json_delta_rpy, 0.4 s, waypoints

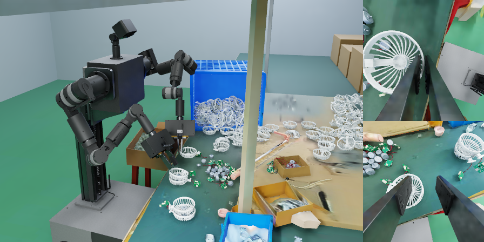R 420 -275 118, 64 -14 -76, -21 -98 0, 37. L 369 -35 79, 12 -32 -94, -95 -33 -1, 6. Camera 959 -1611 856, -33 88 -34, 94 35 0

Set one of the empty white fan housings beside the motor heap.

{"right": {"position": {"x": 0.0, "y": 0.0, "z": 0.2}}, "left": {"position": {"x": -12.3, "y": 0.3, "z": -0.3}, "rotation": {"roll": -0.2, "pitch": 0.3, "yaw": -0.9}, "grip": 0.01}}
